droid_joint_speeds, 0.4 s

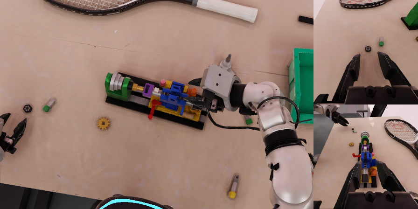R joints -83 -50 84 37 67 -3 61, 355 -35 127, 7 85 -52, 100 -7 2, 32. L joints -2 95 -68 10 -99 -44 -21, 226 355 42, 86 -12 -49, -14 -99 -1, 40. Camera 81 -19 936, 27 6 -96, 22 -98 0

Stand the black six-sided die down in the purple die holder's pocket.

[0.00, 0.00, 0.00, 0.00, 0.00, 0.00, 0.00, 0.60, -0.15, -0.17, 0.01, 0.16, 0.07, 0.14, 0.03, 0.50]
